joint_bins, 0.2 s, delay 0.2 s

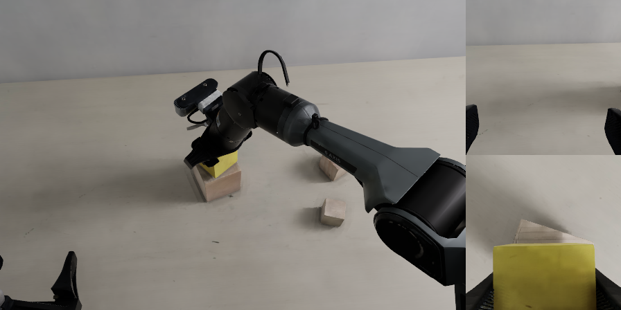R joints 41 124 -104 1 53 -2, 399 33 130, 27 25 -93, 65 -76 -2, 59. L joints -6 0 1 4 20 -1, 176 296 187, 96 -2 -27, -3 -100 -3, 100. Camera 0 23 710, 55 -3 -84, -6 -100 0

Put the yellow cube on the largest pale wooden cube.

128 129 130 128 125 128 123 128 128 128 128 128 128 255
